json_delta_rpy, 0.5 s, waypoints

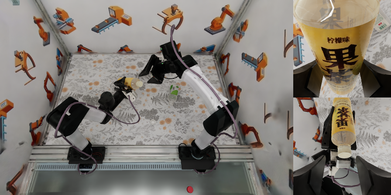R 318 -21 287, 36 63 -69, -14 -69 -71, 57. L 370 82 167, 80 -59 7, -33 -54 -77, 61. Camera -168 -19 944, 49 -1 -87, -1 -100 1

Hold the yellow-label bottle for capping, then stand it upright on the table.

{"right": {"position": {"x": -19.1, "y": -37.0, "z": 9.3}, "rotation": {"roll": -10.1, "pitch": -11.4, "yaw": 17.3}, "grip": 0.60}, "left": {"position": {"x": 71.2, "y": 41.8, "z": -26.1}, "rotation": {"roll": -16.7, "pitch": 15.2, "yaw": -0.8}, "grip": 0.60}}
